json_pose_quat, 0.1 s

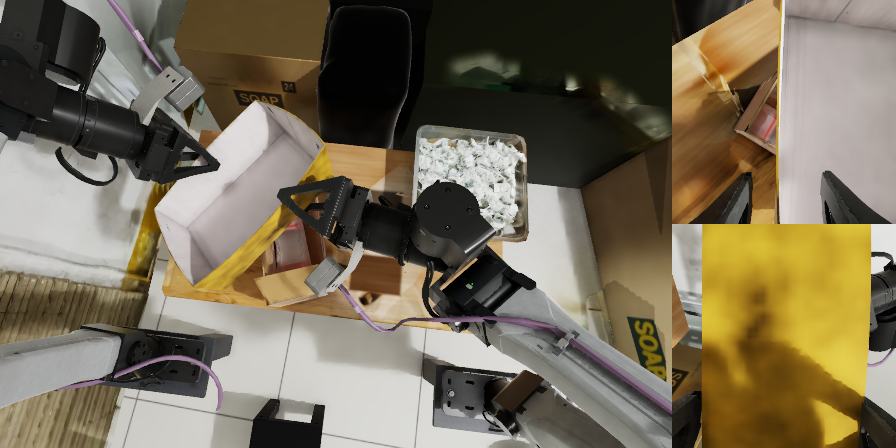R 233 48 278, 22 97 -14, -8 16 98, 77. L 290 189 263, 14 -62 -77, -59 -67 44, 35. Camera 102 -14 701, 26 3 -97, 11 -99 0
{"right": {"position": [0.233, 0.048, 0.278], "rotation": [0.112, 0.041, 0.752, 0.648], "gripper": 0.077}, "left": {"position": [0.290, 0.189, 0.263], "rotation": [0.295, 0.900, -0.275, 0.166], "gripper": 0.035}}

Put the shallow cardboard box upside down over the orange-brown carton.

{"right": {"position": [0.233, 0.049, 0.284], "rotation": [0.117, 0.035, 0.747, 0.654], "gripper": 0.074}, "left": {"position": [0.288, 0.197, 0.271], "rotation": [0.291, 0.901, -0.278, 0.165], "gripper": 0.036}}
